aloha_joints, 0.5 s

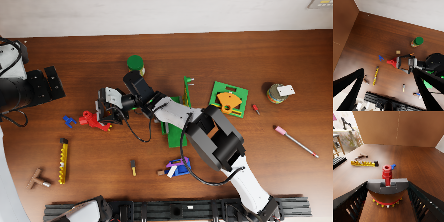R joints 45 139 97 13 -51 -23, 341 264 98, -13 94 -30, 99 14 0, 78. L joints 14 82 108 -83 -1 -2, 301 334 351, 52 16 -84, 29 -96 0, 97. Camera 67 31 785, 36 0 -93, -2 -100 -1
[0.252, 1.440, 1.885, -1.445, -0.019, -0.027, 1.00, 0.777, 2.426, 1.691, 0.234, -0.883, -0.407, 0.81]

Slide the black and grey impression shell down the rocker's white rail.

[0.252, 1.440, 1.885, -1.445, -0.019, -0.027, 1.00, 0.778, 2.418, 1.703, 0.244, -0.894, -0.400, 0.79]
